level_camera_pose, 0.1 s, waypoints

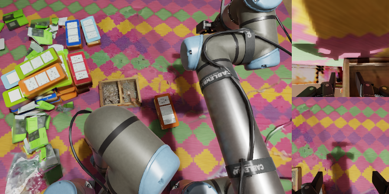R 257 564 520, 1 88 47, 100 -1 1, 88. L -124 934 264, -53 50 68, -79 0 -61, 40. Camera 974, 2 91 42, 100 -2 0
R564641380501588547600499501088 L469733316447550568421500439040

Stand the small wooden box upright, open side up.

L469734316446550568421499438040
